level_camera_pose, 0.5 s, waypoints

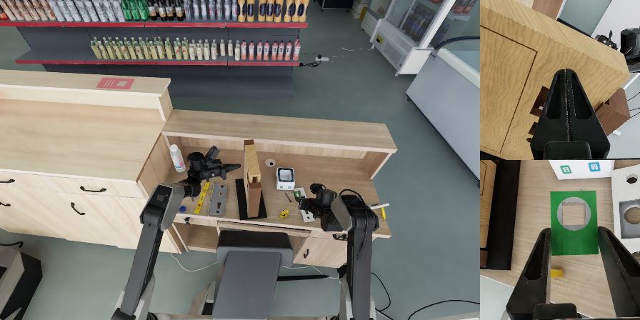R 279 894 530, -35 55 76, 92 36 16, 35. L -11 705 574, 95 2 30, 28 -40 -87, 0. Camera 1013, 0 76 65, 100 0 0
R570724382465555576592536516035 L497676393595502530528460413000

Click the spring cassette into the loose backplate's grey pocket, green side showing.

R578734388477551583597521513000
